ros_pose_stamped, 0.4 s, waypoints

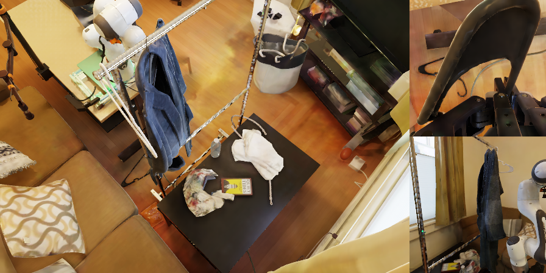R 235 50 224, -26 -14 -96, 10 98 -17, 7. Camera 1223 -482 1827, -33 32 -89, 69 72 0
pose: {position: {x: 0.2350, y: 0.0498, z: 0.2243}, orientation: {x: -0.063, y: -0.987, z: 0.079, w: 0.126}}
gripper: {position: 0.0066}

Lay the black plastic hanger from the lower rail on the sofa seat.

pose: {position: {x: 0.2924, y: -0.1187, z: 0.2181}, orientation: {x: -0.083, y: -0.994, z: -0.043, w: 0.061}}
gripper: {position: 0.0000}
